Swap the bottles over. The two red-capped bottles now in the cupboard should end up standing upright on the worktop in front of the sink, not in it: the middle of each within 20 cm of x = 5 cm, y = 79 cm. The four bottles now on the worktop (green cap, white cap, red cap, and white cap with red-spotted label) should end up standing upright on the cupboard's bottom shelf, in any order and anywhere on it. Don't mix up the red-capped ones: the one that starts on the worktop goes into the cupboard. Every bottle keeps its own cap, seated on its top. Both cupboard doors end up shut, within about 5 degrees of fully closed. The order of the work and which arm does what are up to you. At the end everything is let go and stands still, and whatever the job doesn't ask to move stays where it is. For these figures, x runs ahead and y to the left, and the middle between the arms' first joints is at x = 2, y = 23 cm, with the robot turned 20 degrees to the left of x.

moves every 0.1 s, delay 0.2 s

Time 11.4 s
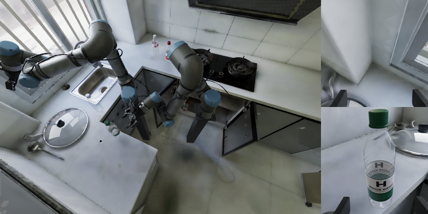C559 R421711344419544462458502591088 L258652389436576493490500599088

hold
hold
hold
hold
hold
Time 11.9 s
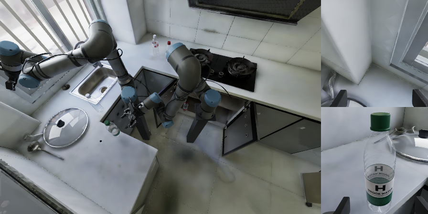C559 R420711344418542461457500590088 L258652389436576493490500599088

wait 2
R487502494
R461507482
R438511471
R444511473
R471506486
R493502496
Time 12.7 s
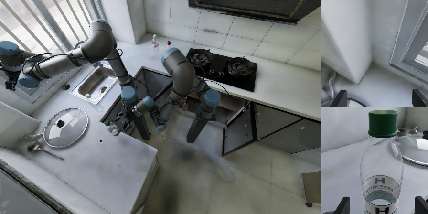C559 R405714337418542461457500590087 L258652389436576493490500599088

hold
hold
hold
R499500500500500500460
R499500500500500500460
R499500500500500500460
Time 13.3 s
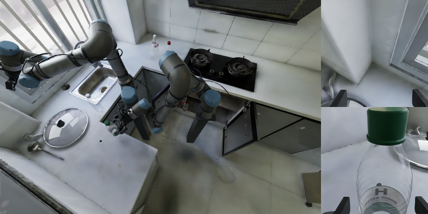C559 R401715335418542461457500590087 L258652389436576493490500599088

R500500500500500500460
R500500500500500500460
R500500500500500500460
R500500500500500500460
R500500500500500500460
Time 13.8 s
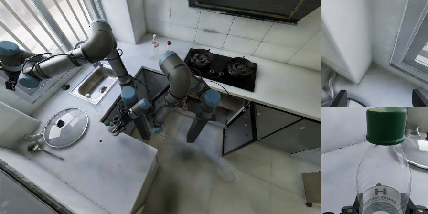C559 R401715335418542461457500590055 L258652389436576493490500599088

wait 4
R500494500
R500488500
R500483500
R500480500
R500484500
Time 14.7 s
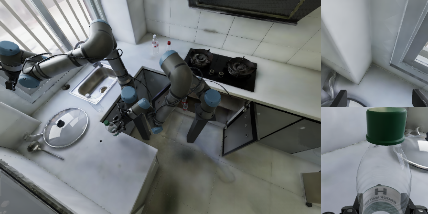C559 R401713335418543461457500590055 L258652389436576493490500599088

R500490500
R500496500
R500497500
R500497500
R500497500
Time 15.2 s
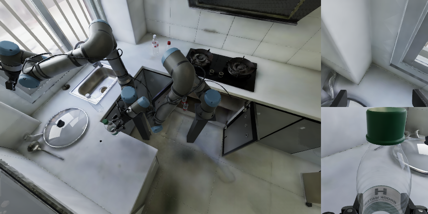C559 R401709335418542461457500590055 L258652389436576493490500599088

R500498500
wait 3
R510505511500499500490
R533514533499496501490
R556521553499494503490
R554517548499495503490
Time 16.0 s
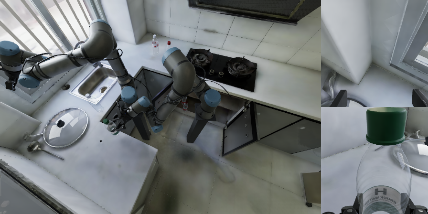C559 R403709337418542460456500590055 L258652389436576493490500599088

R530508525500497502490
R508503507
hold
hold
hold
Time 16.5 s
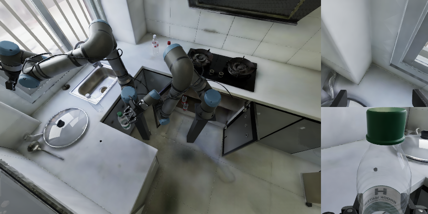C559 R419714350420539455451499587055 L258652389436576493490500599088

hold
R508515495501498499490
R532548483502490497490
R566584470504481495490
R591598466505475495490
R595585471504476496490
R572555482502482497490
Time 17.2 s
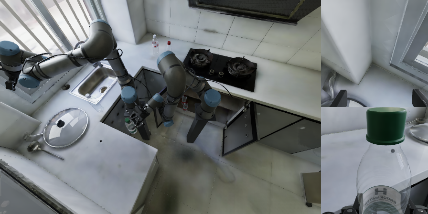C559 R434733344428543445439499579055 L258652389436576493490500599088

R536524492501491498490
R510506498
R501501499
hold
hold
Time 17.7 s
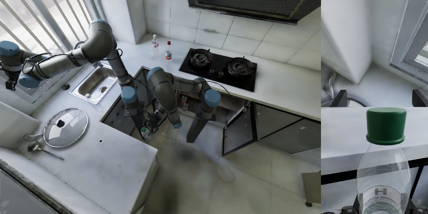C559 R456752338442547433424499565055 L258652389436576493490500599088

hold
R499504499
R495514498501499499490
R490530498501498499490
R485548498502496499490
R483564500502495498490
R482578501502495498490
R485590504502494497490
R491601507502493497490
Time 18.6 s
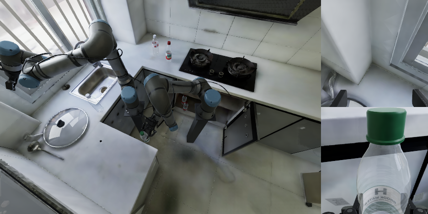C559 R450771337446550432421499561055 L258652389436576493490500599088

R498609511502492497490
R508616515501493497490
R518618517500493498490
R529618519499493498490
R540614520499492498490
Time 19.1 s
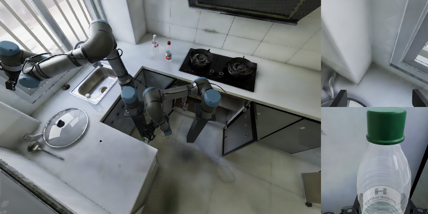C559 R449819341456553427414500552055 L258652389436576493490500599088

R549608521498493498490
R557599520497493498490
R562590518497494498490
R564578515497495498490
R562565513497496499490
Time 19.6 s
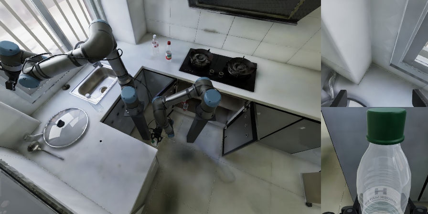C559 R469869349467552421409504541055 L258652389436576493490500599088

R557553510496497499490
R549540508497497500490
R538529505498498500490
R524516503
R511507501
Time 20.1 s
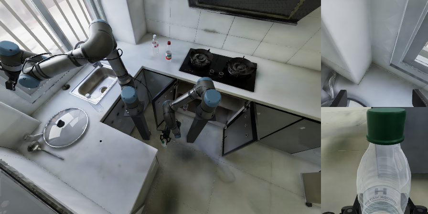C559 R494895354472548417407507535055 L258652389436576493490500599088

R504502501
hold
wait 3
R500500503499501499490
R497500510500504500490
R493500521500508500490
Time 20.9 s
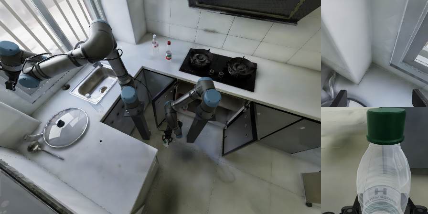C559 R498898355472548417407507535055 L258652389436576493490500599088

R491500534501513501490
R490500546501517500490
R490500556501521501490
R493500566501524500490
R497500575501528501490
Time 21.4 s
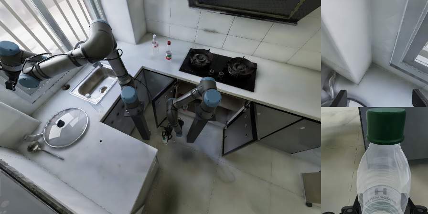C559 R495898368458548423414506551055 L258652389436576493490500599088

R504499582502530501490
R511498588502533501490
R521497591502534501490
R532497592501536501490
R542497591501537501490
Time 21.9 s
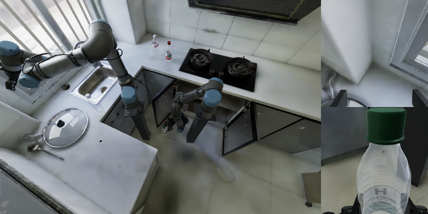C559 R496897405427549452446503584055 L258652389436576493490500599088

R551496587501538501490
R560495582501538502490
R569494575502538502490
R575493567502537502490
R579493556502536502490
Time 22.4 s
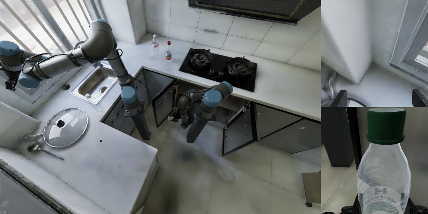C559 R518895445412547502503501600055 L258652389436576493490500599088

R581493546501534502490
R580493536501532502490
R577492528502530502490
R572493519502528502490
R565494512502525502490
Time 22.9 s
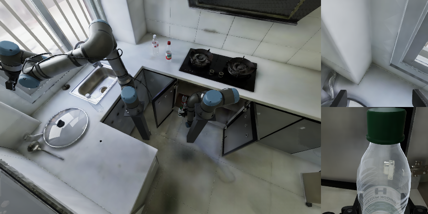C559 R555892468425544550556500583055 L258652389436576493490500599088

R555494507502521502490
R545495503502516501490
R533496501501512501490
R520498500500507501490
R508499500500504501490
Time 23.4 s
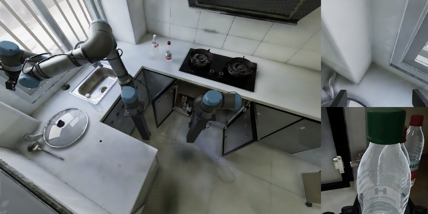C559 R581889473446540574581499559055 L258652389436576493490500599088

R502500500
hold
hold
hold
R506503513500502499490
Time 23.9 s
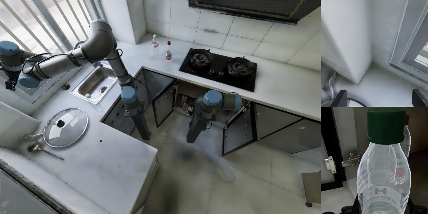C559 R585889473450540577584500555055 L258652389436576493490500599088

R523512543500506499490
R546519581499512499490
R565517602499517499490
R567509597498517499490
R551501568499512500490
R525499532499505500490
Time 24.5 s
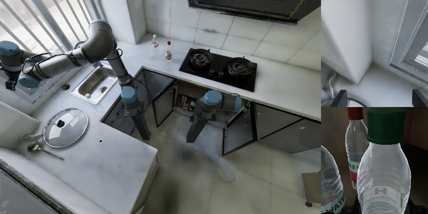C559 R601895501462542583591500542055 L258652389436576493490500599088

R508499508
hold
R501499501
hold
hold
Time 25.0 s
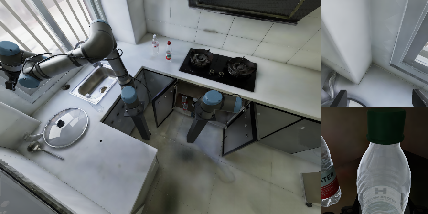C559 R611895513469543585594500535055 L258652389436576493490500599088

R501499501
R501499501
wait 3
R500501500
R500502500
R500503500
R500504499
R500504499
R500504498
R499505498
R499505498
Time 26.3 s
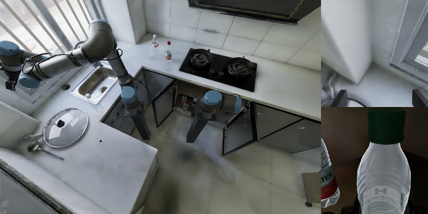C559 R611896514469542585594500535055 L258652389436576493490500599088

R499505499
R499503499
R499502499500500500532
R499502498500500500532
R499501499500500500532
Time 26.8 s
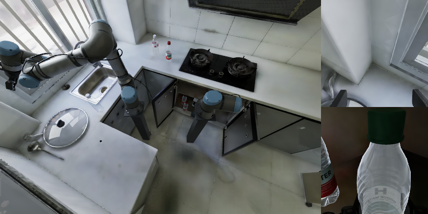C559 R611897514469542585594500535055 L258652389436576493490500599088

R499502498500500500526
R499502498499500500513
hold
R499502498
hold
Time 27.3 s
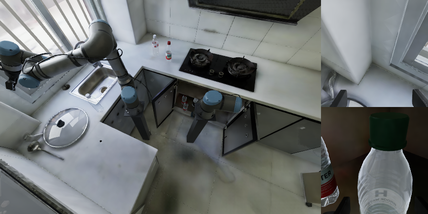C559 R611897513469542585594499535087 L258652389436576493490500599088

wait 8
R506507486498501500500
R517523450494502501500
R526539407489503502500
R521543380486504504500
R508534385487504505500
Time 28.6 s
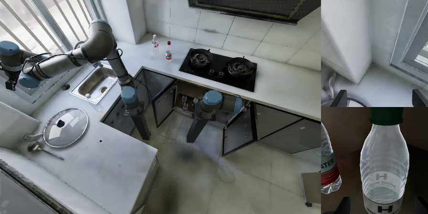C559 R614902503470546583594502533087 L258652389436576493490500599088

R499520419492504505500
R498508463497502503500
R499502491
hold
hold
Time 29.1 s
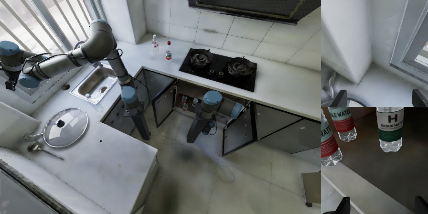C559 R617914465470556577595512528087 L258652389436576493490500599088

hold
R483488513503491499500
R439463538511470498500
R396439552519451498500
R400442541518455499500
R445468518510476500500
R486491504502494500500
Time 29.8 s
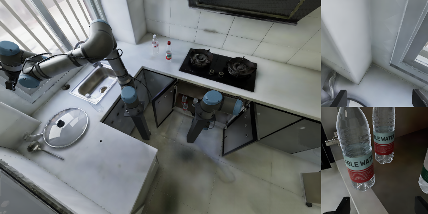C559 R593900478442546567577503564087 L258652389436576493490500599088

hold
hold
hold
hold
R494503509
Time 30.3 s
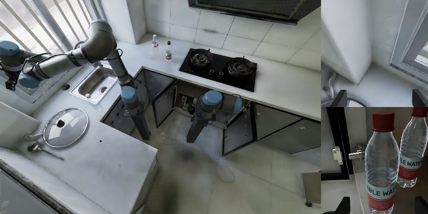C559 R584895480434543561568500573087 L258652389436576493490500599088

R477509525
R459511538
R459508532
R477503516
R493501502
hold
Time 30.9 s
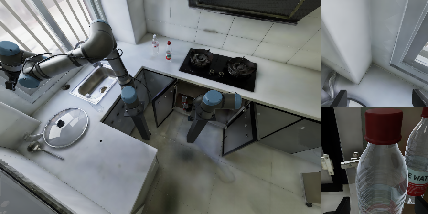C559 R573897492434543562568500573087 L258652389436576493490500599088

hold
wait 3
R500500499500500500460
R500500500500500500460
R500500500500500500460
R500500501500500500460
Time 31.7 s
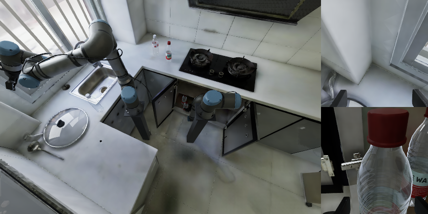C559 R572898492434543562568500573079 L258652389436576493490500599088

R500500501500500500460
R500501501500500500460
R500501500500500500460
R500501500500500500460
hold
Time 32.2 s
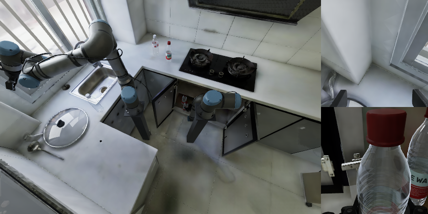C559 R572897492434542562568500573055 L258652389436576493490500599088

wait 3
R501494500
R501488500
R501488501
R501493503
R500498503
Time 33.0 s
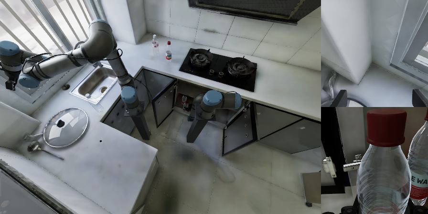C559 R572895492433543561568500574055 L258652389436576493490500599088

R500498503
R501498503
R500498502
R500498502
R501498503
R500499503
R500499503
R501499502
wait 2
R496499500500499500490
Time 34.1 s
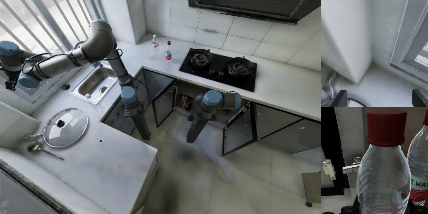C559 R572895492434543561568500573055 L258652389436576493490500599088

R485500496500496500490
R467502491500491500490
R450503484500486501490
R436505473499481501490
R427506463498478501490
R421507452498475500490
R419507440498472500490
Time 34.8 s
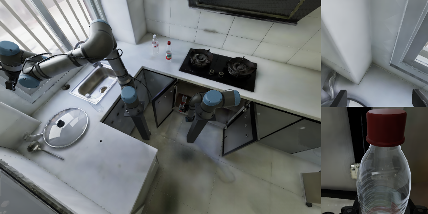C559 R552896484423543547552502585055 L258652389436576493490500599088

R420507429498470500490
R426508419497469500490
R435508411497468500490
R445507406497467500490
R456507404498468500490
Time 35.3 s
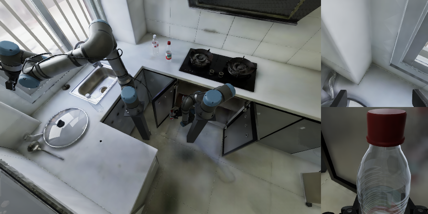C559 R517900454410544506509505599055 L258652389436576493490500599088

R467507404498469499490
R478506408498471499490
R489505415498473499490
R497504423498476499490
R502504434499479499490
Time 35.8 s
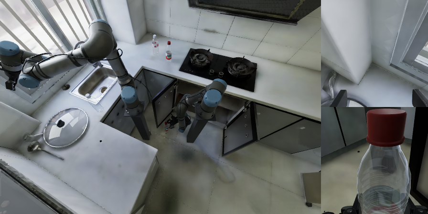C559 R500903410419544461461509591055 L258652389436576493490500599088

R504503446499482499490
R506502461499487500490
R504501477499492500490
R502500490500497500490
R500500497
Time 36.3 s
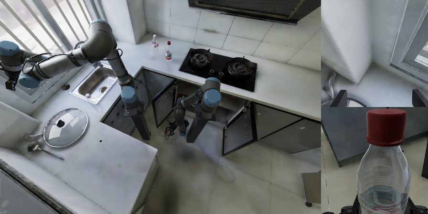C559 R501904385435544439436512576055 L258652389436576493490500599088

hold
R498499500
hold
hold
R498499500
R498499500
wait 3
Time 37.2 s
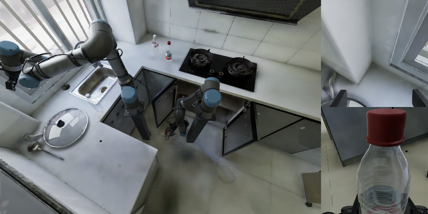C559 R501904383436544438435512575055 L258652389436576493490500599088

hold
R498499500
R494496499500499500490
R487491496500498500490
R480484493501497500490
R473478490502497499490
R469471487502496499490
R465464483502495499490
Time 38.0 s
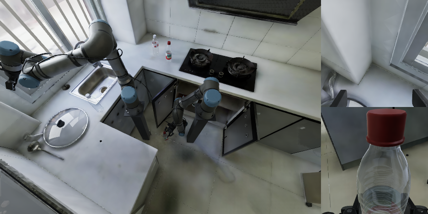C559 R496900381437545436433511574055 L258652389436576493490500599088

R464457478502495500490
R463449473503495500490
R464442468503494500490
R467434464503493500490
R471428459503493500490
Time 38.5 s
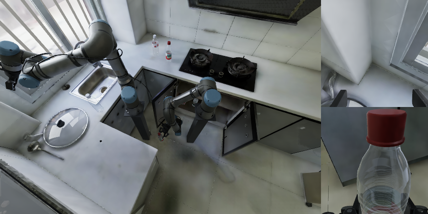C559 R480881372443548433428509569055 L258652389436576493490500599088

R478422456503494500490
R484417453502494500490
R491413453502494500490
R498411454502493501490
R506410456502494501490
